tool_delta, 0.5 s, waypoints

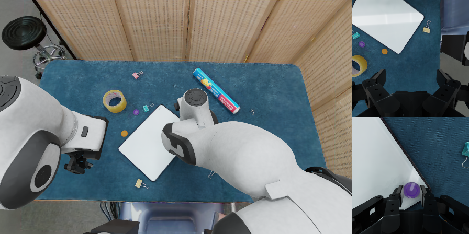R 62 834 265, 0 100 0, 96 0 28, 28. L -234 540 115, -1 100 0, -10 0 -100, 85. Camera 861, 1 93 37, 100 -1 0

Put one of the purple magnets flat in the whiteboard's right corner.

R497501496500500500472
